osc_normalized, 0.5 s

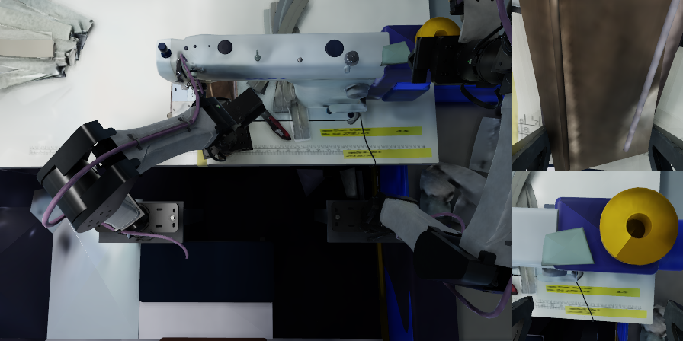R 273 -323 297, 44 3 -90, 2 -100 -3, 90. L 180 65 17, 1 -1 -100, 19 -98 1, 64. Camera 23 -21 853, 11 2 -99, 0 -100 -2

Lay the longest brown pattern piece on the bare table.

[0.000, 0.000, 0.000, 0.000, 0.000, 0.000, -1.00, 0.000, -0.006, 0.013, -0.014, -0.001, -0.001, -0.34]
